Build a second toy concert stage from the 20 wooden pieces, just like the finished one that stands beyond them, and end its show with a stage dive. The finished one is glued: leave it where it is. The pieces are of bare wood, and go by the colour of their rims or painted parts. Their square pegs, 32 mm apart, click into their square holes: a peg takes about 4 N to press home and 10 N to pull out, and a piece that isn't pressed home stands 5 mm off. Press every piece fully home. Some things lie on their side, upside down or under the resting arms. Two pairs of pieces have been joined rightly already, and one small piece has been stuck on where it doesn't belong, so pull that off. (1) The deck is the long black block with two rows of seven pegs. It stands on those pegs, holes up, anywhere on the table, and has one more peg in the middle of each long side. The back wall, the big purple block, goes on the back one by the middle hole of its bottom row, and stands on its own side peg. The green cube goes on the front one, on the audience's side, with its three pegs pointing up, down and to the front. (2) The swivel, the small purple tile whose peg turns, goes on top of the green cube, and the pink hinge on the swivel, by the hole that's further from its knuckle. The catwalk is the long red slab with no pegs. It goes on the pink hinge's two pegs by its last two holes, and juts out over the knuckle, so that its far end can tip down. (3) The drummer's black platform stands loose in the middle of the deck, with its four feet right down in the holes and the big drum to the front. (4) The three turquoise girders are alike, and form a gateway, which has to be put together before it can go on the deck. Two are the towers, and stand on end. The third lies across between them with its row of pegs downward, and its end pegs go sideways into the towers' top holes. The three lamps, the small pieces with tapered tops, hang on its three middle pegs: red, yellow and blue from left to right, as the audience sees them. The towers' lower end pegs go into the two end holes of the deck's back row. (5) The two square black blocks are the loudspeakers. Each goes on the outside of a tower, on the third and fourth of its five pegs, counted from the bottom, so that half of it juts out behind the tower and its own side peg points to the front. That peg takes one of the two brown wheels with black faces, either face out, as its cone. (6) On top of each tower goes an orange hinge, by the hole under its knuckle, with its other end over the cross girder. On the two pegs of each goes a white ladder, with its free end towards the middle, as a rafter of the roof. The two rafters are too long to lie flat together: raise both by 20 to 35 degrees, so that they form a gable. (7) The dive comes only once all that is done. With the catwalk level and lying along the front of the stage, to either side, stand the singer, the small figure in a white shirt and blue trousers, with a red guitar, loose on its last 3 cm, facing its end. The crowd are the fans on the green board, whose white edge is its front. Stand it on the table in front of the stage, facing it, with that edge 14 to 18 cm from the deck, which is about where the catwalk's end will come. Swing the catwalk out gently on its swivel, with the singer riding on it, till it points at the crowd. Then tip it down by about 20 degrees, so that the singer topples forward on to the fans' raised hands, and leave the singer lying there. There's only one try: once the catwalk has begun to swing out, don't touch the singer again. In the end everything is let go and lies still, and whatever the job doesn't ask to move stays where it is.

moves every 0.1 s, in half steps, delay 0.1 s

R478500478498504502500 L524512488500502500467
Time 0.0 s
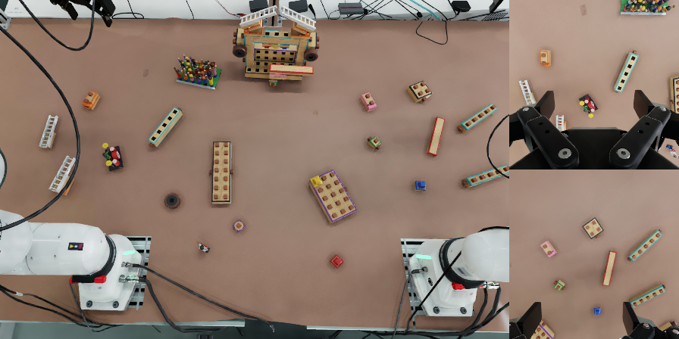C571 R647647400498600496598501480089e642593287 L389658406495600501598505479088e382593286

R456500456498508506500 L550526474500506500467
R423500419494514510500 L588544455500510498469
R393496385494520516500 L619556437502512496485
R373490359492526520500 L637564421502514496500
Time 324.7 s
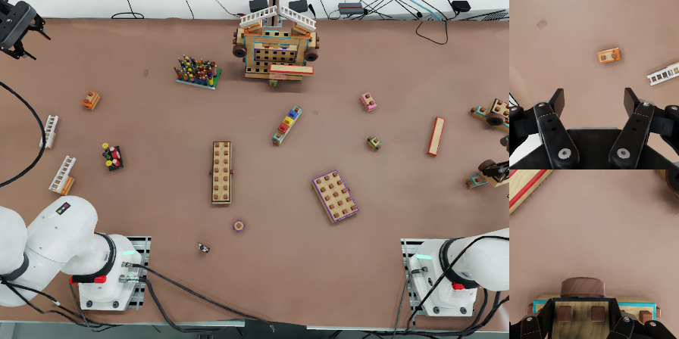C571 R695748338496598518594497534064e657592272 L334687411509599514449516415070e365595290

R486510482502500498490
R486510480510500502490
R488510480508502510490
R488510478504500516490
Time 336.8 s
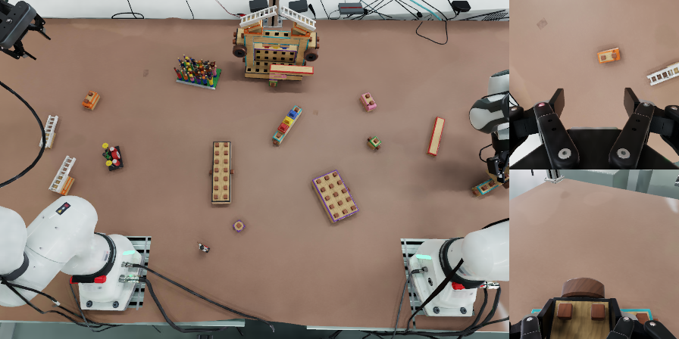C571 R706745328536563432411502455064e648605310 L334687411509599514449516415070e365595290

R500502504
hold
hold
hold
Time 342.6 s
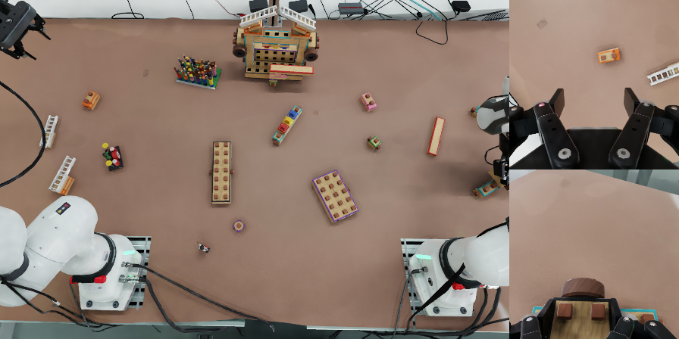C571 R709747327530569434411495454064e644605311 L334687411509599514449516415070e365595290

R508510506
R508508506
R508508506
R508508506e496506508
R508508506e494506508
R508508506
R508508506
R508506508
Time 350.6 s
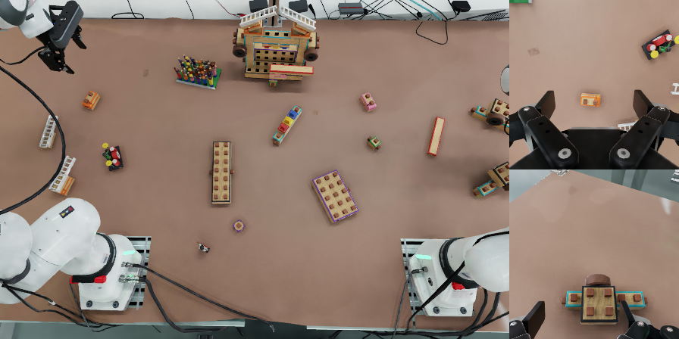C571 R709721344526577442410497456083e645598299 L366690399508600497482498402088e376593286

R533456658546498522500 L645520425464424512500
R539484670542498518500 L645520427464422516500
R545500674538496514500 L643520431464422518500
R547510662528496510500 L643522437464424522500
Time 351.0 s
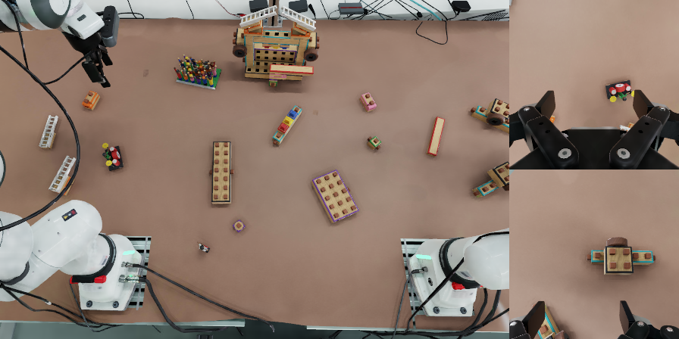C571 R713710365514592465411497455083e648596295 L389692387505598481520480404088e381593285

R543516648520496506500 L642522441464424522500
R537520622512496502500 L644522447462426526500
R531520604510496500500 L646520451462426528500
R519518572506496500500 L650520455462428530500
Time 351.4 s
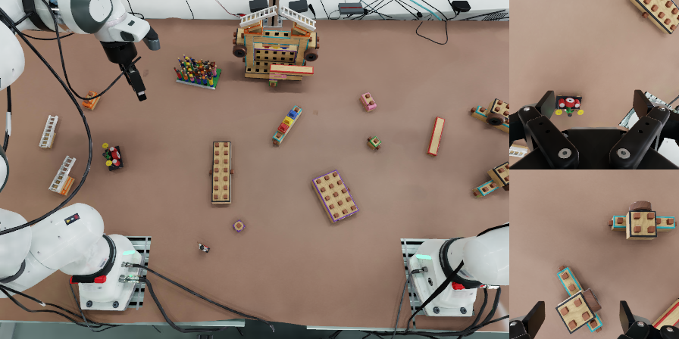C571 R719710385510597477411498454083e648602306 L415695373503593463562469428088e382594290

R512514548 L650520457462430534500
R508510530 L650524457462432536500
R504508522 L650526457464434540500
R502508520 L638554461464438542500
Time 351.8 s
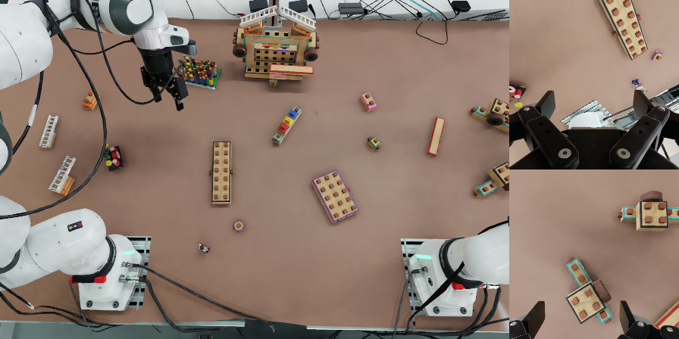C571 R720711388511597478411499454083e648604310 L435697365502587450585472455088e381598300

R502510518 L628578465464438544500
R502510512 L602616475464444542500
R502508508 L580642483466450540500
R502504504 L562656494474460532500
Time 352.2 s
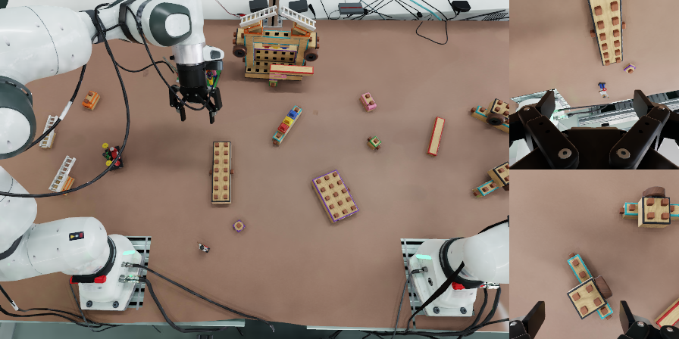C571 R720712390510597478412499453083e649605311 L453708357501578437598487486088e384607314

L554664500482470524500
L544648502490482516500
R500496498 L538630502498490512500
L528604498502496510500
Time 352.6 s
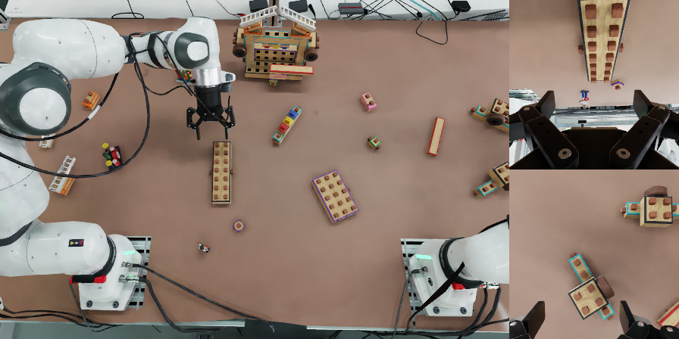C571 R720712391511597478412499453083e649606312 L461731353504570428600496501088e388620327

L522586494504498508500
R498498498 L512556498506500508500
R496498498 L504534504506500508500
R496498498 L500520508506500508500
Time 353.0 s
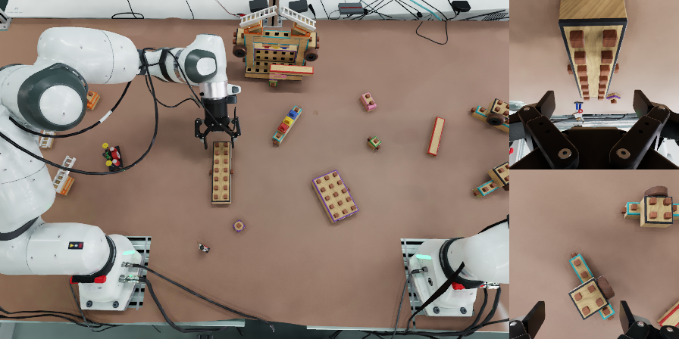C571 R721712391511597478412499453083e649606312 L464742351504569428600497502088e390626332

R498498498 L496516512506500508500
R498498498 L496516512506500508500
R496498498 L498514512506500508500
R496498498 L502512508504500506500
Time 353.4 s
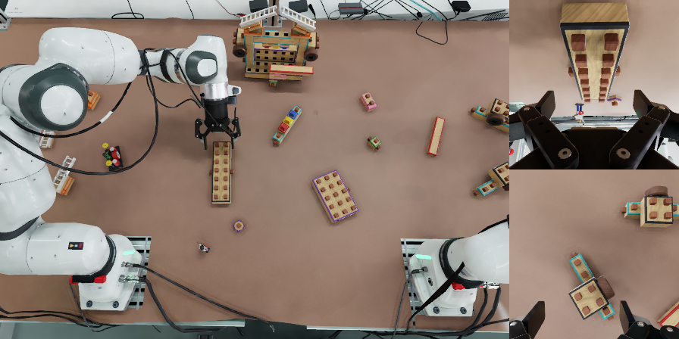C571 R721712391511597478412499453083e649606312 L464743351503570428600498502088e391626332

R496498498 L504508504
R496498498 L506506502
R496498498 L504504502
R496498498 L504504502
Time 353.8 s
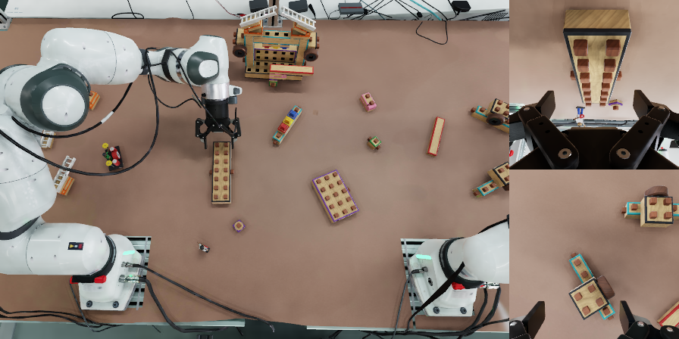C571 R721712391511597478412499453083e649606312 L464744352501571430600501502088e391626332

R496498498
R496498498
R498500496
R498500496 L498496498
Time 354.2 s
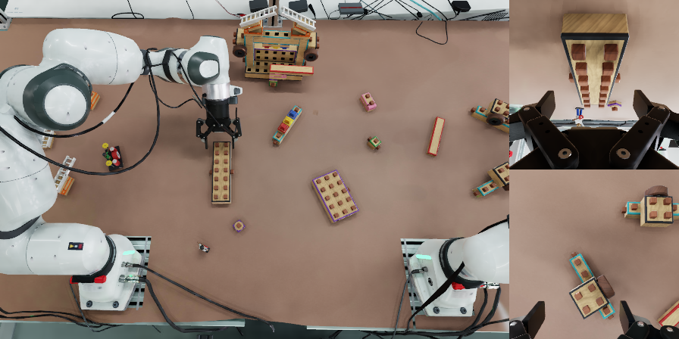C571 R721712391511597478412499453083e649606312 L464745352501571429600500502088e391627333

R498502496 L498496498
R498502498 L498496498
L498496498
L498496498
